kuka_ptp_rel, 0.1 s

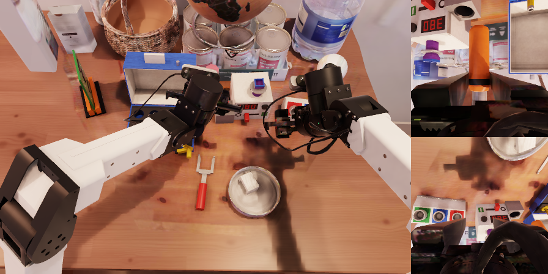R joints 13 97 75 -39 -1 8, 400 -189 145, 47 16 -87, -14 98 10, 43. L joints -40 116 85 1 -21 -14, 486 -9 159, 85 -21 -48, 24 97 -1, 29. Camera 4 -3 778, 49 1 -87, 3 -100 1

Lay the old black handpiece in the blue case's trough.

R: PTP_REL {A1 -0.84, A2 -0.57, A3 -0.84, A4 0.99, A5 -0.65, A6 -2.98}
R: GRIP(43.6)
L: PTP_REL {A1 -0.52, A2 3.65, A3 3.65, A4 0.00, A5 -0.73, A6 -0.21}
L: GRIP(16.2)
